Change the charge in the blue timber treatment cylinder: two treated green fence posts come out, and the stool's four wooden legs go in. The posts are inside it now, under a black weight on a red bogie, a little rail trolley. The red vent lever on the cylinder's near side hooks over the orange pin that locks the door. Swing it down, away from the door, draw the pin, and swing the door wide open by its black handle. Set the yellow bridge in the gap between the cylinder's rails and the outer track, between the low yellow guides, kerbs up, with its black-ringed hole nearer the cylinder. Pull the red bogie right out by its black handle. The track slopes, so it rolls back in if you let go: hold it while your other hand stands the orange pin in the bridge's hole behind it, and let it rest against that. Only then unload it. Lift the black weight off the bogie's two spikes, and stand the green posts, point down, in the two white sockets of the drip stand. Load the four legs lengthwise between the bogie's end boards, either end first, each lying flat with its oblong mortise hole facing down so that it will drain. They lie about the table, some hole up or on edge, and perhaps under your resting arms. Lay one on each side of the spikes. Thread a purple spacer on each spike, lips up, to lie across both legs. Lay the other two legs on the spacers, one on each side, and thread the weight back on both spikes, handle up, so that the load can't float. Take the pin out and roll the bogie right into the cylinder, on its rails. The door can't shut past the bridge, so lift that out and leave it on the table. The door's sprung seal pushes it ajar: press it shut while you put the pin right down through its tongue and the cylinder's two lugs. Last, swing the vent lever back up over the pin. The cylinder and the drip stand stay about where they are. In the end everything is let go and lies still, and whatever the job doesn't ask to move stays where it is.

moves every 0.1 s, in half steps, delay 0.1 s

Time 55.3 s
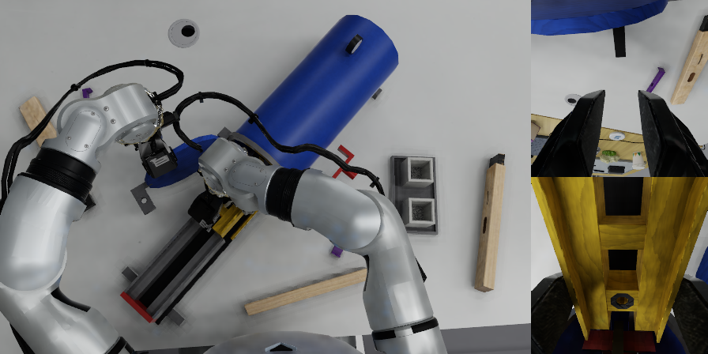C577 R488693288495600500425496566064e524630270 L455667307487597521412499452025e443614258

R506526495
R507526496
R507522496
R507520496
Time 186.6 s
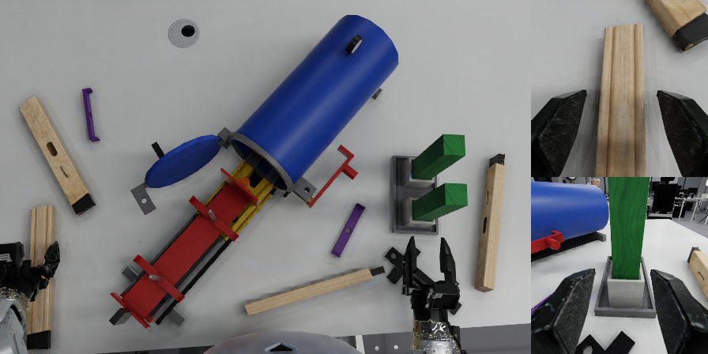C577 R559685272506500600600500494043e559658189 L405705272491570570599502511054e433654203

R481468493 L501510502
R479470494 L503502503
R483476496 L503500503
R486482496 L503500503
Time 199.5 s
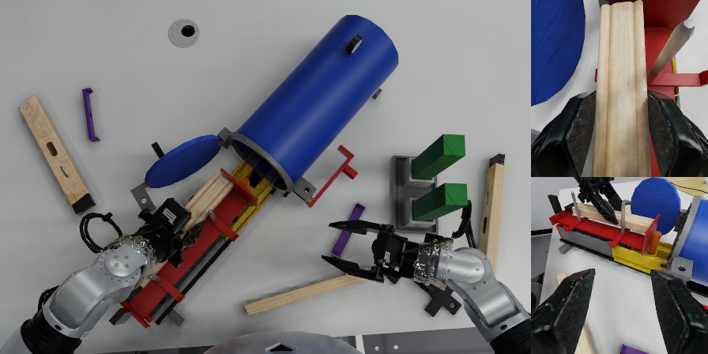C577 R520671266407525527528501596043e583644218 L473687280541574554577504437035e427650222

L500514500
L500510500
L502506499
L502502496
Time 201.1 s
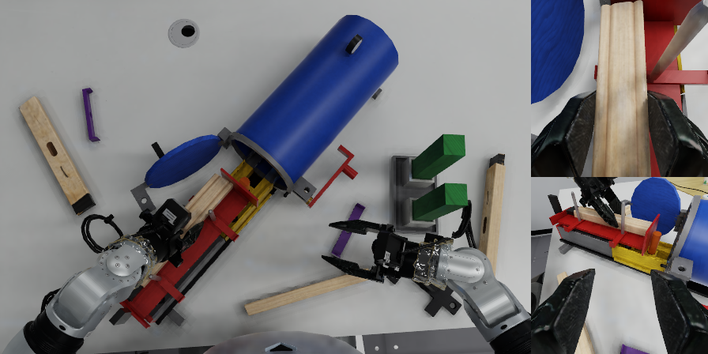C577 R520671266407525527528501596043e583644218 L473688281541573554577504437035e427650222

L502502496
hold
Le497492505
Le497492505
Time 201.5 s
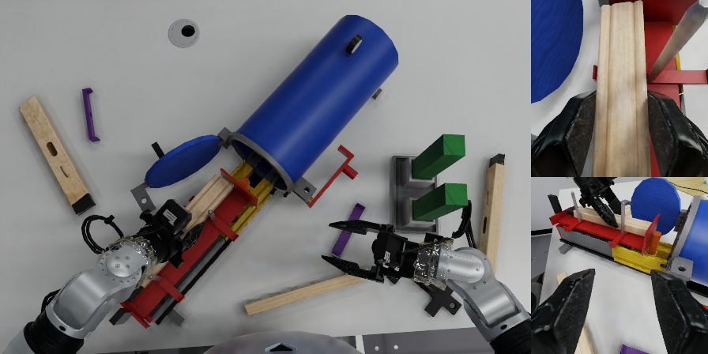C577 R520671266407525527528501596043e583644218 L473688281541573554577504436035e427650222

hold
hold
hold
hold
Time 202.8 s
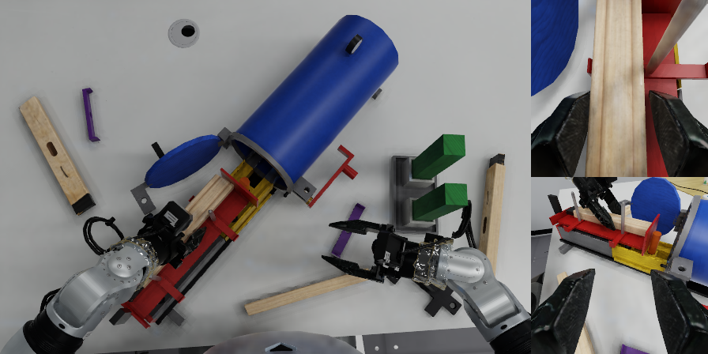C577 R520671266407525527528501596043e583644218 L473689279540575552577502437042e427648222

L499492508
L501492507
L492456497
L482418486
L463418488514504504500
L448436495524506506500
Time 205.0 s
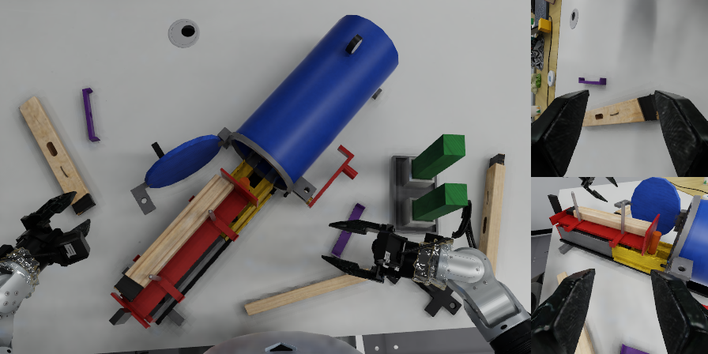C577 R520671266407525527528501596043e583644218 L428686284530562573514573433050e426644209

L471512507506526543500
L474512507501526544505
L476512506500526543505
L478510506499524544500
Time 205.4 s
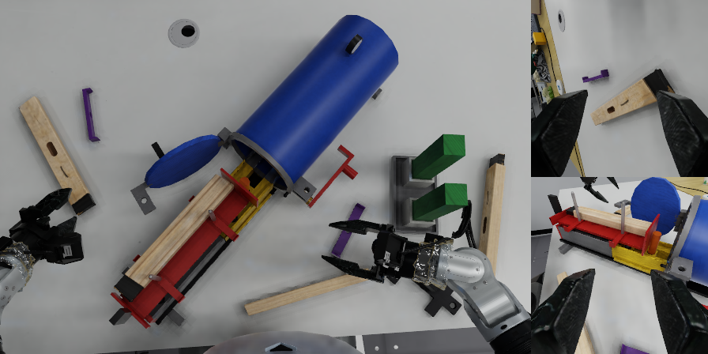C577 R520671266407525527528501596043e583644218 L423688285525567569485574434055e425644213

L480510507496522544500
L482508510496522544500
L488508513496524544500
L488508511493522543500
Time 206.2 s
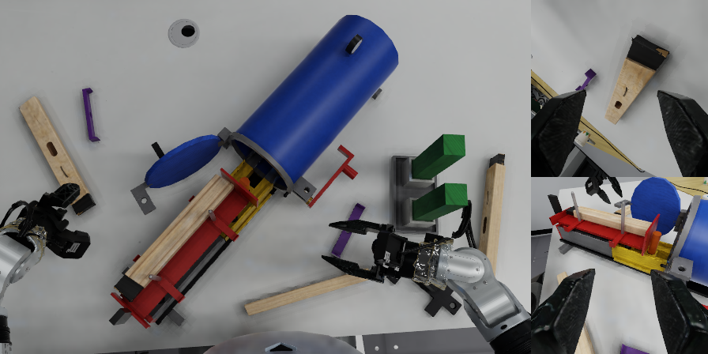C577 R520671266407525527528501596043e583644218 L419694288505582557437547438055e424641220

L492506512486518544500
L494506511483518544500
L494508511483516544500
L495510510482516543500
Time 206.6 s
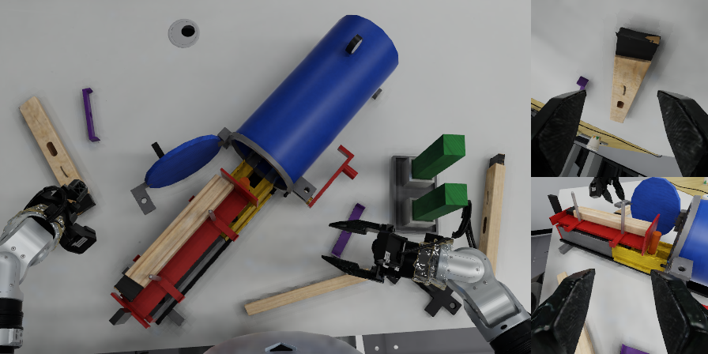C577 R520671266407525527528501596043e583644218 L419696290489587549421523443055e425642225

L495508510480516544500
L494502505487510530500
L493500501495504515500
L494496502500502506500
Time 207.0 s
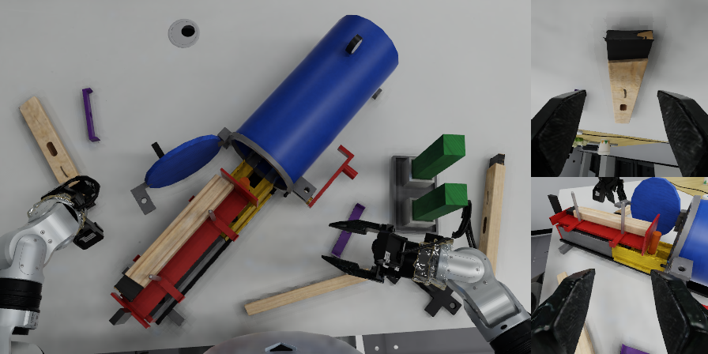C577 R520671266407525527528501596043e583644218 L418698290477588542416504447055e426643229

L497492505
L497492505
L497490508
L497490508
L495490507
L495490507
L494488508
L495490507
L495490507
L494488508
L494488508
L494488508
L494488508
L495488507
L495490507
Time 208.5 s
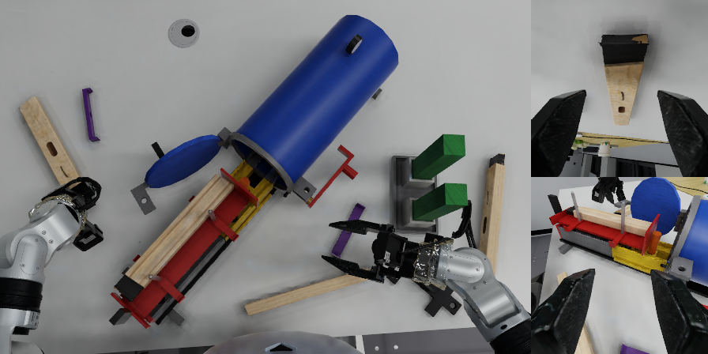C577 R520671266407525527528501596043e583644218 L418698290477588542415503447055e426643229

L497492505
L498494504
L498494504
L498494504
L498494504
L498494504
L498494504
L487506519
L481518530
L477528525500500503500
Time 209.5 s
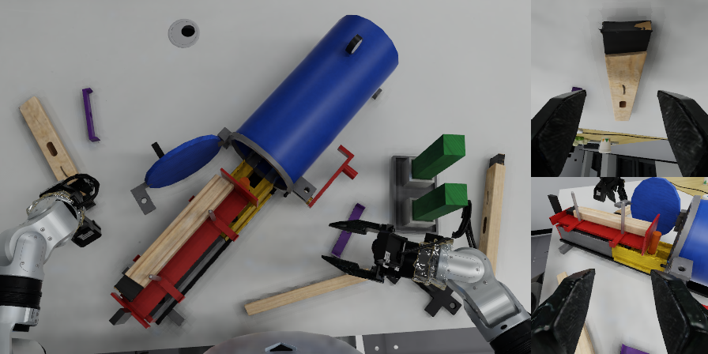C577 R520671266407525527528501596043e583644218 L417697294477586544415504447055e426644231

L479530513
L484526509
L491524508
L494522505
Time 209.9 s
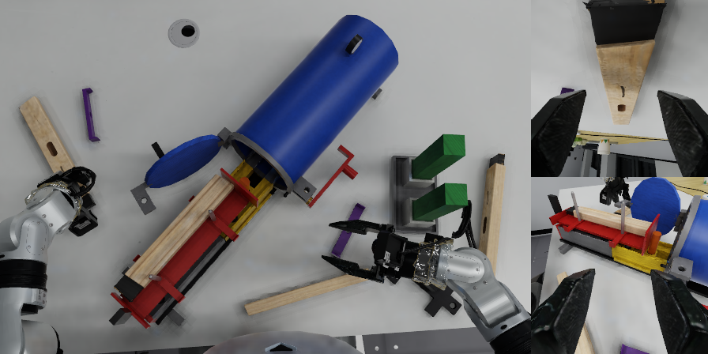C577 R520671266407525527528501596043e583644218 L414702296475587544415502447055e428646235

L495518507
L495516507
L495518507
L497516505
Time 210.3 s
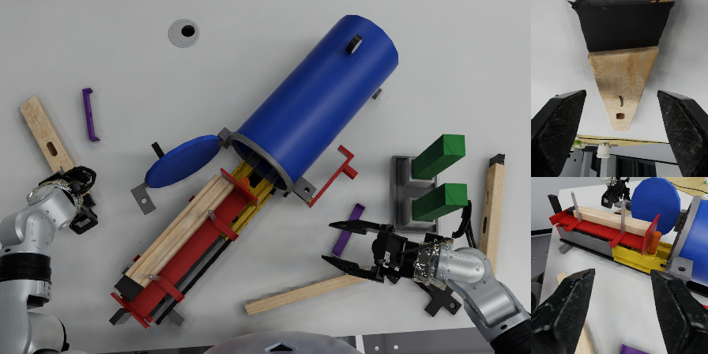C577 R520671266407525527528501596043e583644218 L413705297476587543415502447055e429647237

L498510504
L500506503
L501502502502502499465
L503502503502502499465
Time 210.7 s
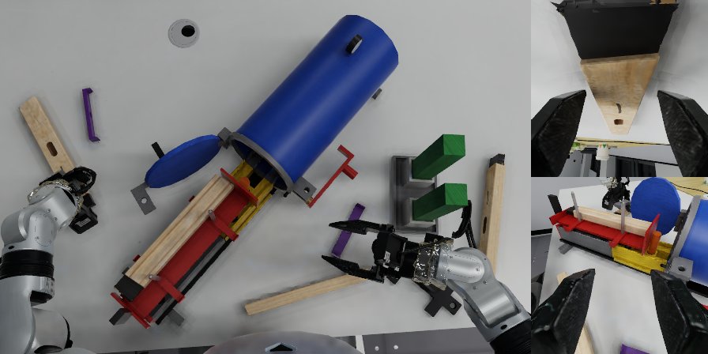C577 R520671266407525527528501596043e583644218 L413706298476587543415502447042e430647238

L503500503500502500479
L501502502500500500486
L501502502500500500486
L501500502500500500486
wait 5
R491480514510488499500 L503468500
R478462527517476498500 L504434502
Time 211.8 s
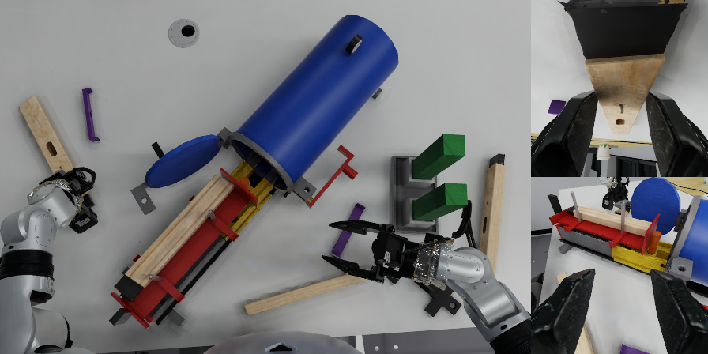C577 R519670267406524526526498597043e583644221 L412705297475587543415501447035e429646237

R472452532521470497508 L528414505505502485490
R473454527517470498508 L552418505509502471490
R473452527517470498508 L573422505511502458490
R471452525517470498500 L581424504509500452490
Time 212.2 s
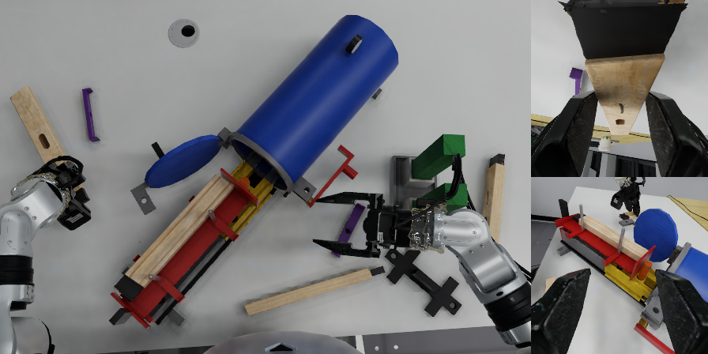C577 R514660273403523510506481598052e581646232 L418691298485588546416513447035e426640235

R471450525517470498506 L582420502509500450490
R473452524517470495500 L582420500509500450490
R472450522519470494500 L582418500509500450490
R473448521520470496500 L581420498506500449490
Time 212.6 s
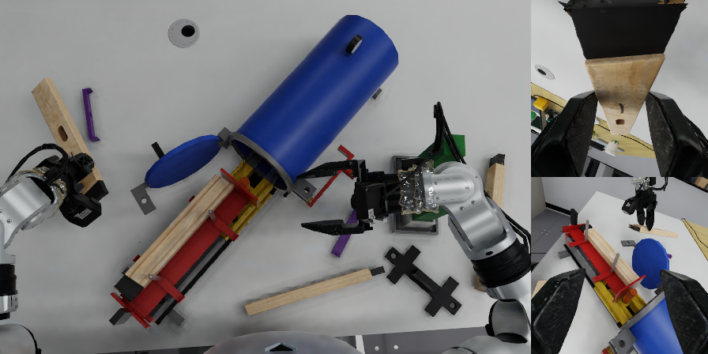C577 R509649278403523493485467593058e576645246 L431678298509587549424538448035e425636233

R472444519520472496500 L577420496505500448490
R472442519520472496500 L575418495505500448490
R472442517522470494500 L574418493503500446490
R474442515523470496500 L573420492502500448490
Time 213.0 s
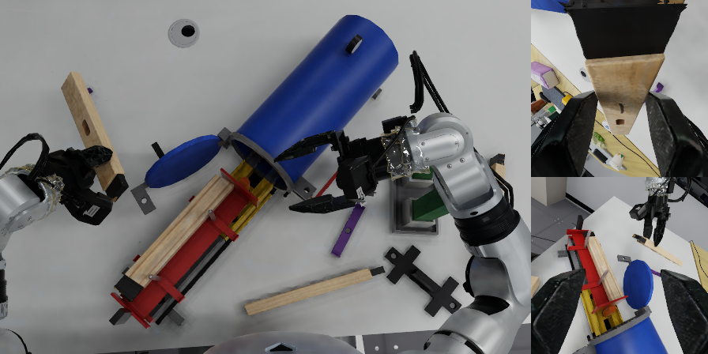C577 R503638281406527478467455583058e569641257 L444665297533580550438559448035e424633231

R485464510514482498500 L570426489500500449490
R497486508504494499500e495472510 L569430487500500449490
R501498504e509476498 L565434486498502449490
R497492500 L563434487498502449490
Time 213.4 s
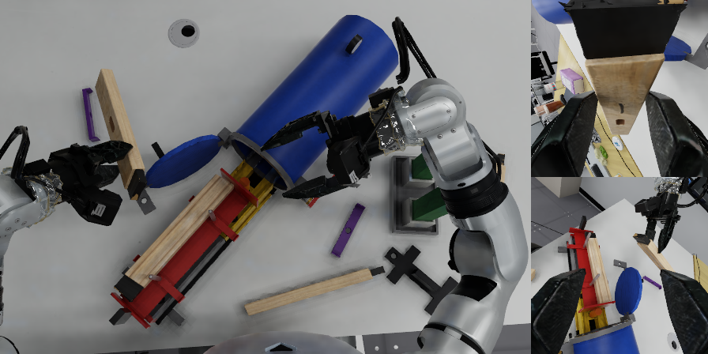C577 R502635282409531473460451577058e565637262 L456654294555568549458573447035e424632229

R496492498 L559436485498502449490
R497490500 L558442484495502449490
R497488500 L556444482495504449490
R497488500 L554448482495504449490
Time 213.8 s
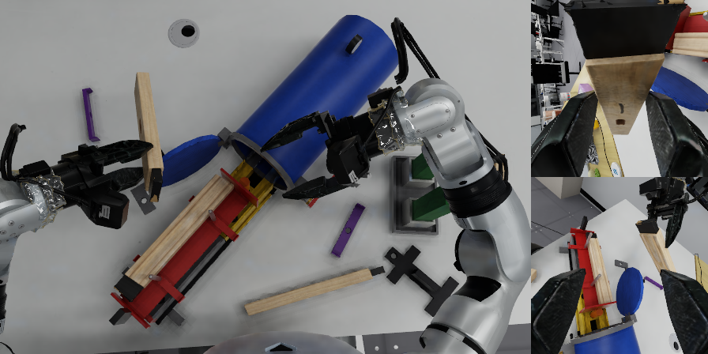C577 R502635282409530472460451578058e566635262 L466645292572551546479580443035e424632228

R497488500e504480499 L551454482495506449490
R498488501e506478498 L549456480495506449490
R499490498 L547460480495508449490
R497492500 L542464479493508450490
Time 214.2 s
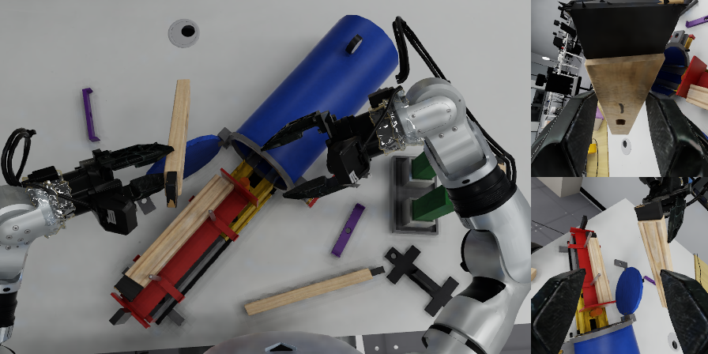C577 R502635282409531472460451578058e566633262 L475640288586531541501580439035e424635227

R498490501 L540468478495508451490
R497490500 L538472477493510453490
R497488500 L535476477493512453490e511550498
R498488501 L531482475493512453490
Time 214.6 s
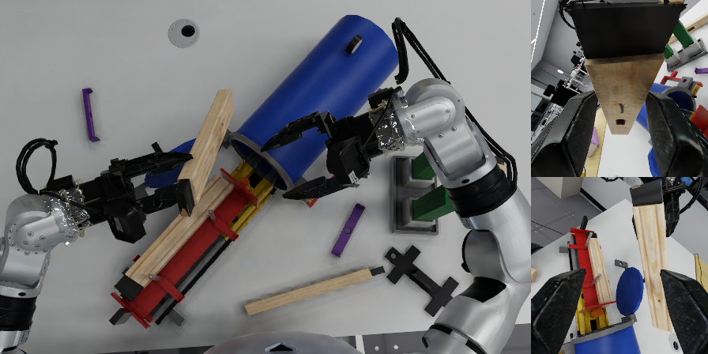C577 R502635282409531472460451578058e566633262 L482636285593507535519574435035e425641226

R498488501 L520488483493508468490
R498490501e504482499 L517488483496508471490
R497490500e504480499 L515490481496510471490
R497490500 L517490480495510470490
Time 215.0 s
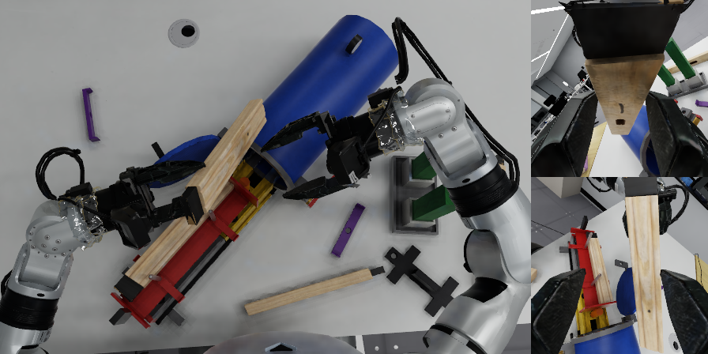C577 R502635282409531472460451577058e567632261 L486635282595491530528567431035e427647226

R497490500 L509492486498506480490
R498488501 L509492486498506480490
R498486501 L508492485497508479490
R498486501 L510494484494508476490
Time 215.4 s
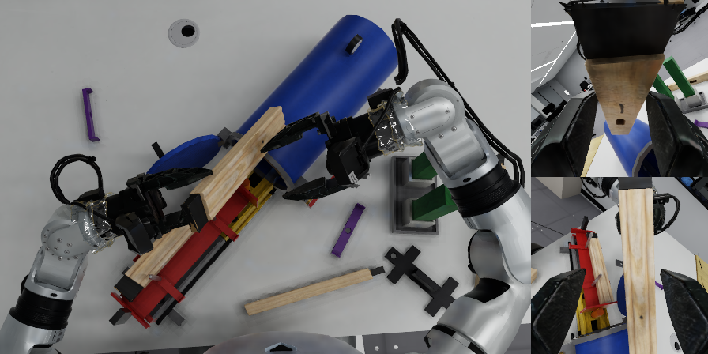C577 R502636282409531472460452578058e567631261 L488634280594481527533562428035e429652226

R498486501 L510496484496510477490
R498488501 L507496486498508483490
R497488503 L503494492501504489490
R498490501e500486500 L500494494500502494490
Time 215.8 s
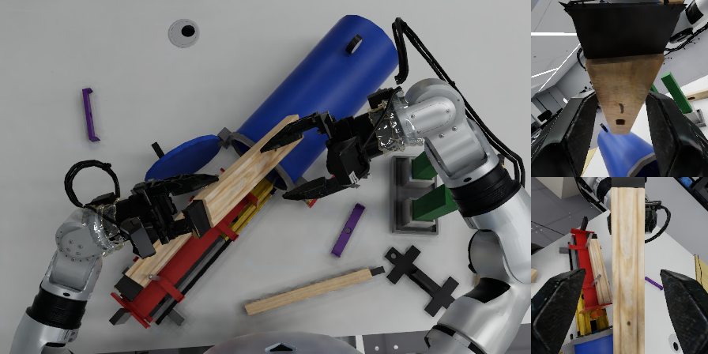C577 R502635282409531472460451577058e567631261 L489634278593473523535558426035e430655226

R498492501e502486499 L499494496
R498494501 L499494496
R497494503 L499494496
R500492503 L499496496
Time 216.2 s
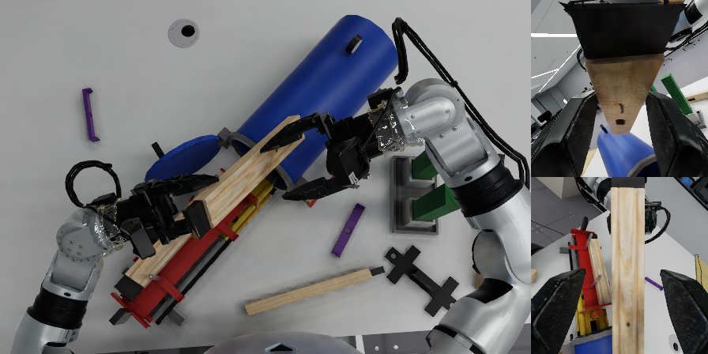C577 R502635282409531472459451577058e567629261 L489634278593473523535557426035e431655226

R498492501 L499496496
R498492501 L499496496
R498492501 L499494496
R500492503 L500494497
R498492501 L500496497
R498494501 L500496497
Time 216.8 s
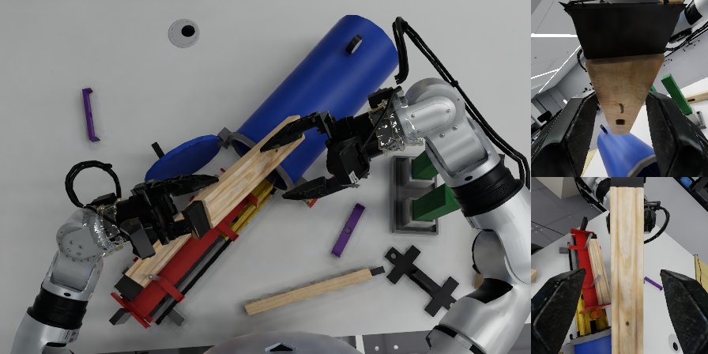C577 R502635282409530472460451577058e567629261 L489634278593473523535557426035e431655226

R498492501 L499496498
R498492501 L499496498
R498492501 L500496497
R498492501 L500496497
R498492501 L500494497
R498492501 L500496497
R500494503 L500494497
L500494497
L500496497
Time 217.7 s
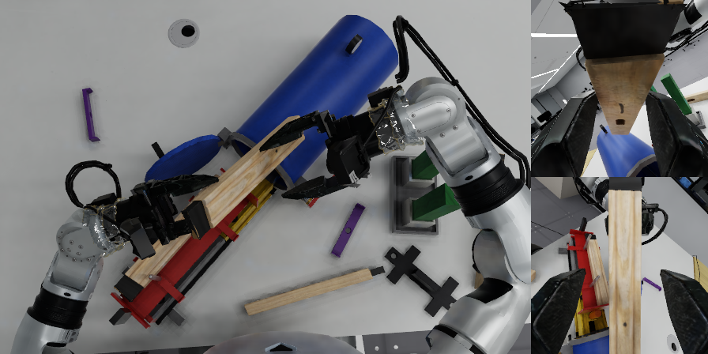C577 R502634282409530472460451577058e567629261 L489634278593473523535557426035e431655226

L500494497
L500494497
L500496497
L500496497
R480508496503500503500 L500496497
R465514491502500506500 L500496497
R461522489505500506500 L500494497
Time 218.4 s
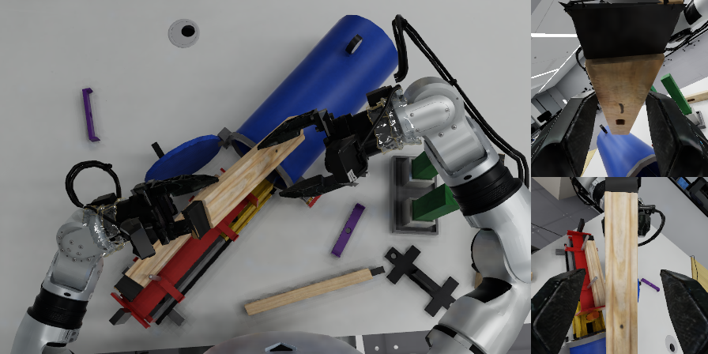C577 R499634282408528472462449577058e567630262 L489634278593472523535557426035e431655226

R469522492 L500496497
R475518493
R479514494
R482514495
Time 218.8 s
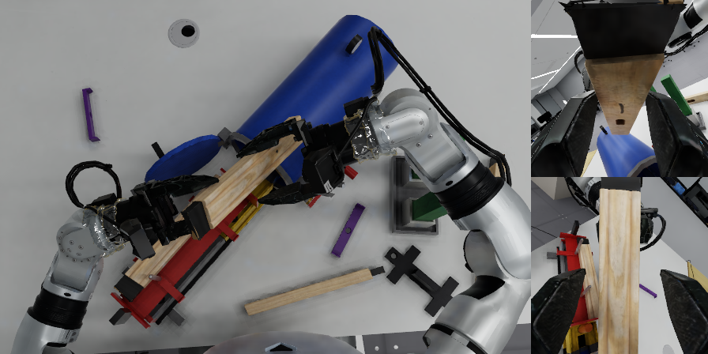C577 R494636280407526473463447576058e565631262 L489634278593472523535557426035e431655226

R483514496
R483512496
R483512496
R486510496
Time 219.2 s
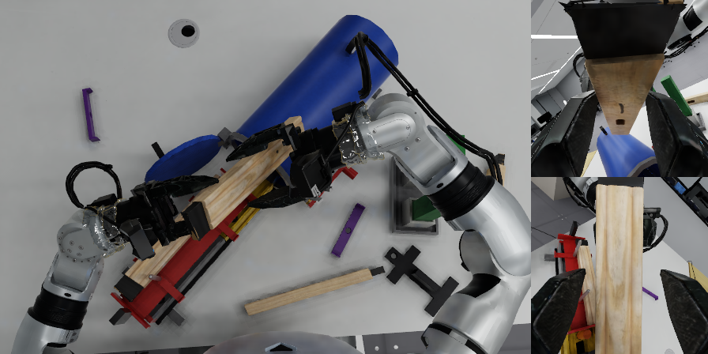C577 R491638280407526473463447576058e565632263 L489633277593472523535557426035e431655226

R492506497
R496506498
R497504500
R497504500
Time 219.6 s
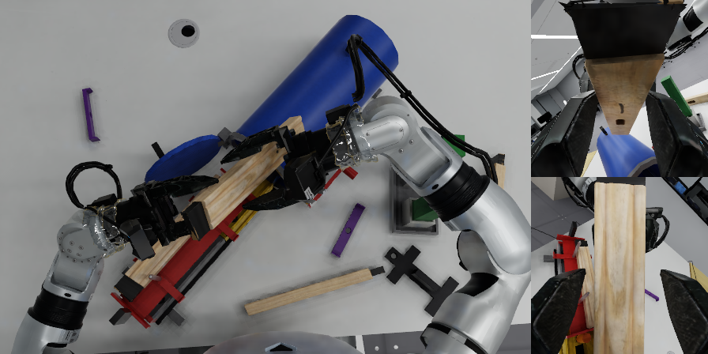C577 R490638279407526473463447576058e564632263 L489633277593471523536557426035e431655226

R499504498
R500504500
R500504500
R498504501
R500504500
R500504500
R498504501
R498504501
R501504502
R501506502
R501504502
R500504503
R500504503
R500504500
R500504500
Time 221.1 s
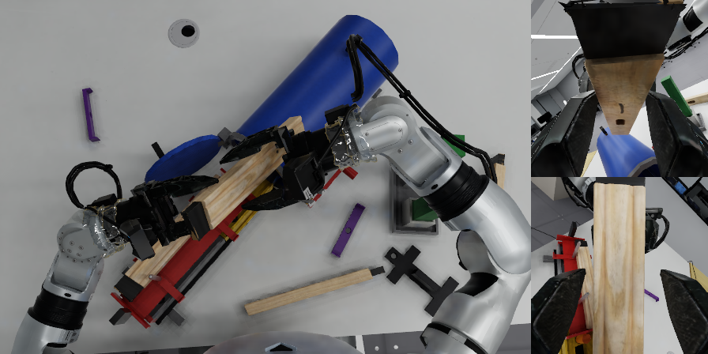C577 R490638279407526473463447576058e564632263 L489633277593471523536557426035e431655226

R500506500
R500504500
R500504500
R500504500
R500506500
R500504500
R500504500500502500462
R500504500500502500462
R501504502500502500477
